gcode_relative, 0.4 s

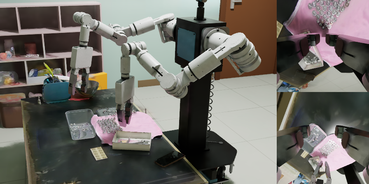R 692 -240 195, 18 5 -98, -77 -62 -17, 101. L 473 31 57, 3 0 -100, -75 -67 -2, 31. Camera 986 1676 887, -32 -88 -34, -94 34 0

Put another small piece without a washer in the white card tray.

T2 G91 G1 X4.5 Y-4.8 Z-34.9 A0.1 B0.1 C0.0 S26.0
